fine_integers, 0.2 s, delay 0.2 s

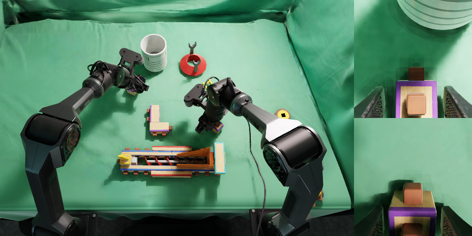R 331 -132 18, -1 0 -100, 73 -68 0, 48. L 489 129 24, 45 -21 -87, -43 -90 0, 50. Camera 0 0 851, 38 -2 -92, -2 -100 1
33137,-13179,1831,28784,12561,-99,4767,48901,12901,2433,28592,-6449,7683,5038

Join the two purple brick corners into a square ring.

33137,-13179,1831,28784,12561,-99,0,48899,12901,2432,28588,-6485,7689,0
